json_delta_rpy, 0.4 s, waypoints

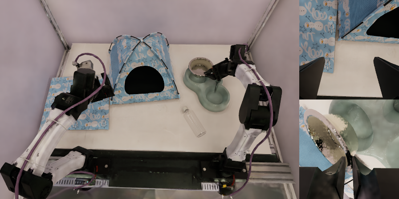R 461 -266 119, 56 27 -78, -67 -41 -62, 11. L 276 239 219, 78 -2 -63, 17 -96 24, 89. Camera -181 8 945, 50 3 -87, 3 -100 -1

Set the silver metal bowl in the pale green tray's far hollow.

{"right": {"position": {"x": 1.5, "y": 2.3, "z": -32.1}, "rotation": {"roll": -0.5, "pitch": 1.9, "yaw": 0.3}, "grip": 0.00}, "left": {"position": {"x": -5.1, "y": -49.4, "z": -12.5}, "rotation": {"roll": -2.7, "pitch": 4.0, "yaw": 4.1}}}
